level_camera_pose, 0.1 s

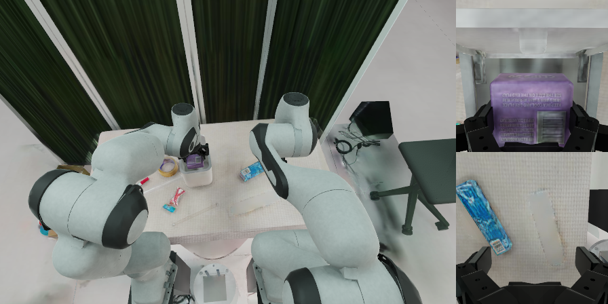R 187 826 476, 0 100 -2, 6 -2 -100, 85. L -144 945 552, 1 100 0, 99 -1 16, 66. Camera 1125, 0 85 53, 100 0 0
R547707369500600498506498400085 L464736388501600500599499516066

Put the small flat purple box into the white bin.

L464737388501600500599499516068
